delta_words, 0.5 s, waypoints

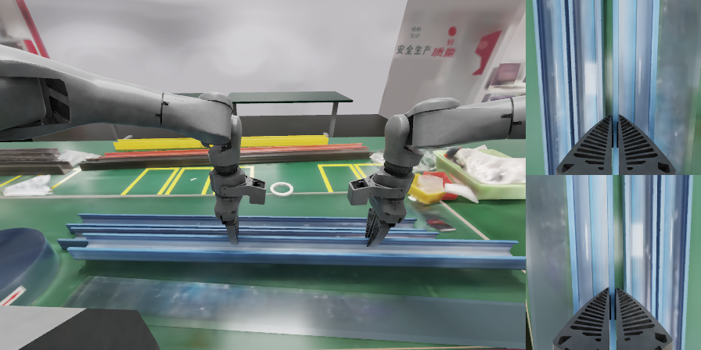R 310 481 441, 0 100 2, 4 -2 100, 7. L -89 483 456, 0 100 2, -3 2 -100, 7. Base. Camera 576, -1 50 87, 100 1 0

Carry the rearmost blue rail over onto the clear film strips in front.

R right 2 down 53 near 7 tipaway 0 close 7 L right 2 down 54 near 10 tipnear 1 close 7 B500500500
